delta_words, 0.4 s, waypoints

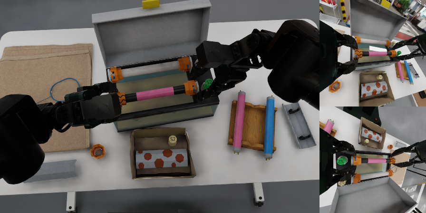R 90 683 366, -52 85 6, -17 -18 97, 43. L -125 683 328, 41 76 51, 16 49 -86, 44. Camera 824, -1 91 41, 100 1 0

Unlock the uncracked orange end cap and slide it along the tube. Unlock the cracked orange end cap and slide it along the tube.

R away 2 tipnear 13 tipright 2 close 5 L down 3 near 2 tipaway 13 tipleft 2 close 5
